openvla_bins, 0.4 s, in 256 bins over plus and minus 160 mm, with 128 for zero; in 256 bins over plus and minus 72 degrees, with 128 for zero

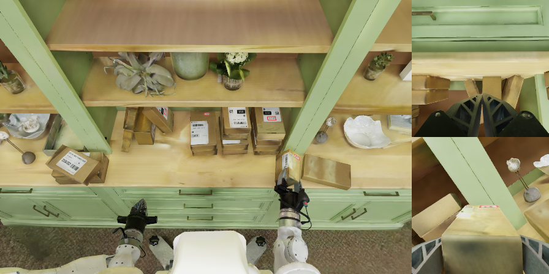R 341 156 1058, 20 -81 56, 83 44 35, 64. L -256 258 1042, 2 -55 84, -100 -1 1, 0. Camera 1085, -1 -54 -84

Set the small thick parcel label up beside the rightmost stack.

108 128 129 131 103 139 67 128 128 128 128 128 128 0
